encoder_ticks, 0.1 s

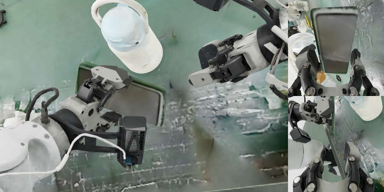R joints -49 -44 46 -89 16 -31 74, 356 -95 179, -19 87 -46, 68 -22 -70, 45. L joints 7 -50 32 -128 84 11 -57, 334 50 131, 61 -38 -70, -67 22 -71, 76. Camera 150 -201 850, 24 27 -93, 7 -96 -26
1485,1552,2577,1039,2227,1698,2888,45,2131,1481,2409,596,3001,2175,1402,76

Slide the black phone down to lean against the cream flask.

1478,1531,2544,1029,2193,1710,2838,39,2131,1480,2409,599,2999,2174,1405,35
